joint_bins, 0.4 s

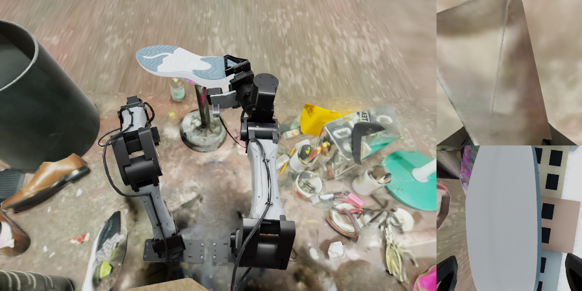R joints -3 76 69 0 -27 -102, 432 -56 382, 90 42 -11, 4 18 98, 97. L joints 19 121 89 -57 0 0, 381 245 20, 3 1 -100, 33 -95 0, 36. Camera -109 -18 916, 49 -1 -87, 1 -100 2

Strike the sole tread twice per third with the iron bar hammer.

128 128 128 128 128 128 255 128 128 128 127 128 128 0
